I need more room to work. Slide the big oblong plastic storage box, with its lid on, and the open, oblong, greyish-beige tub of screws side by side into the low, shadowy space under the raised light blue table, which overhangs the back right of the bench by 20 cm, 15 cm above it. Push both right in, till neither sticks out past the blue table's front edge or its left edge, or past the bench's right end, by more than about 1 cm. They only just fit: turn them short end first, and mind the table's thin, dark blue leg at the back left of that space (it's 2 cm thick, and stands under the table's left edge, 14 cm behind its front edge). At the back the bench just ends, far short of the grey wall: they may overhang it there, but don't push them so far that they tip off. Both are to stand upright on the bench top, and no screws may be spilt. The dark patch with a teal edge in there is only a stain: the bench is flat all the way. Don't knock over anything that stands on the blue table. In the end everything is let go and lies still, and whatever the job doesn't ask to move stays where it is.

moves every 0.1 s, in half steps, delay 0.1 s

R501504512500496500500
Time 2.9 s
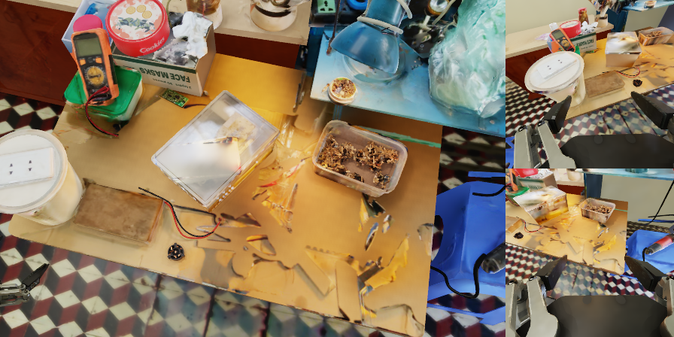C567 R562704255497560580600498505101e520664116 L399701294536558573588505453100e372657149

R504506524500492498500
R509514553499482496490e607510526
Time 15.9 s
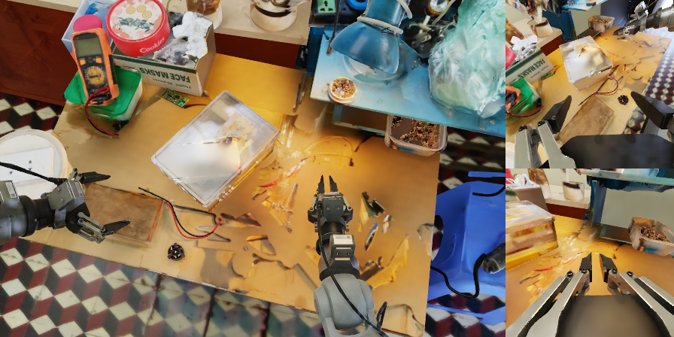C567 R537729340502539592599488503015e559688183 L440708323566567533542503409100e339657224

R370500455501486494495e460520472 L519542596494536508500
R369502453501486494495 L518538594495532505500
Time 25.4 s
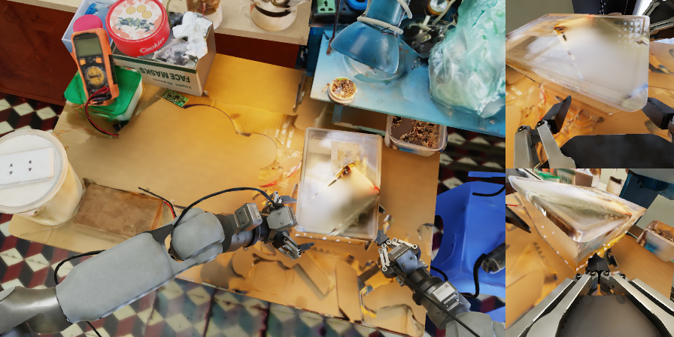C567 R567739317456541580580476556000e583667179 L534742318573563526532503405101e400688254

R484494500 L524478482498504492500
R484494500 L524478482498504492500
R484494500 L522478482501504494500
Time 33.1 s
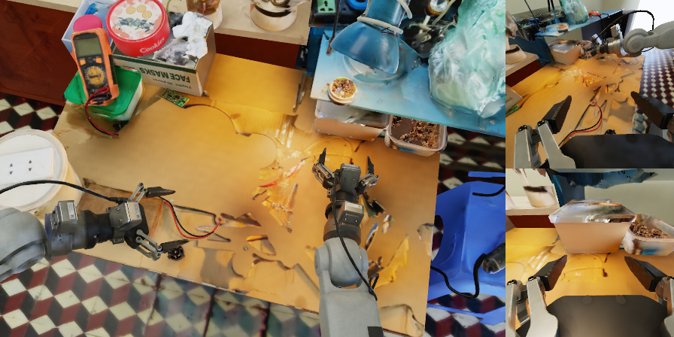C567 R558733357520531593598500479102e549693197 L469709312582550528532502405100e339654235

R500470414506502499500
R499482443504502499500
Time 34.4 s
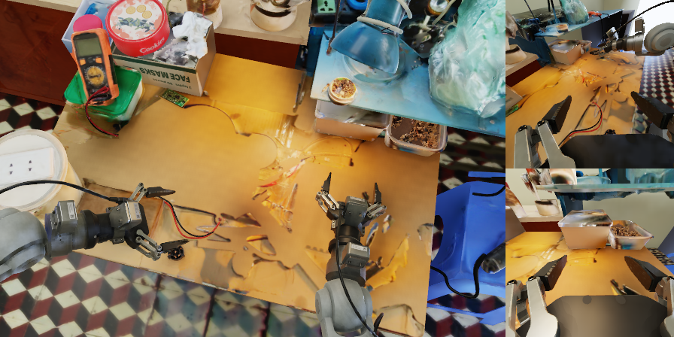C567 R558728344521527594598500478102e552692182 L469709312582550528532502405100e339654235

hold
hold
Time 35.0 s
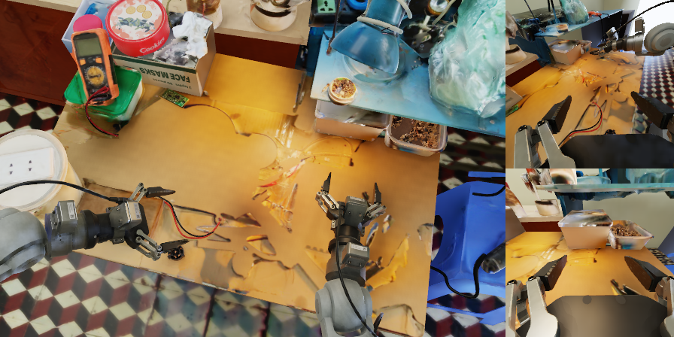C567 R558728344521527594598500478102e552692182 L469709312582550528532502405100e339654235

hold
hold
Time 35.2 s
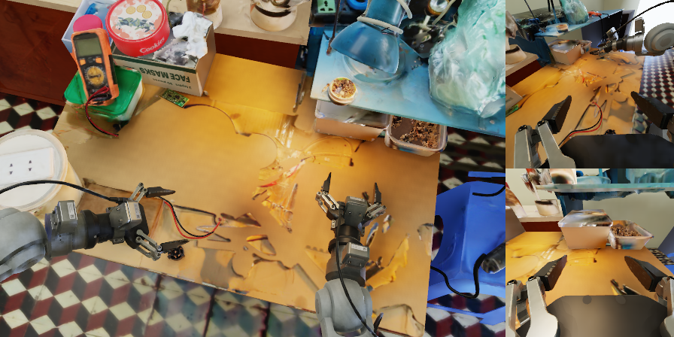C567 R558728344521527594598500478102e552692182 L469709312582550528532502405100e339654235

hold
hold
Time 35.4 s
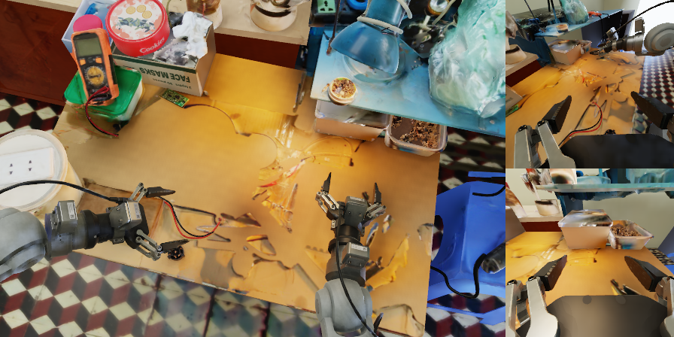C567 R558728344521527594598500478102e552692182 L469709312582550528532502405100e339654235

done
